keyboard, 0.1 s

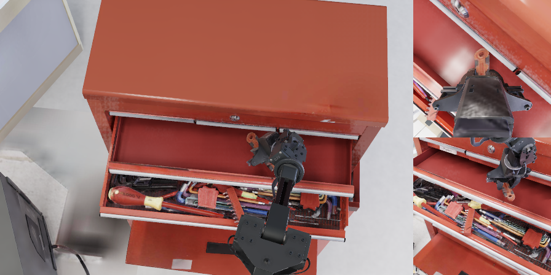R 114 1112 447, -24 90 36, 82 0 57, 19. Camera 1305, 0 92 39, 100 0 0

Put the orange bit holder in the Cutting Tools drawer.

> d1 f7 s1 x19
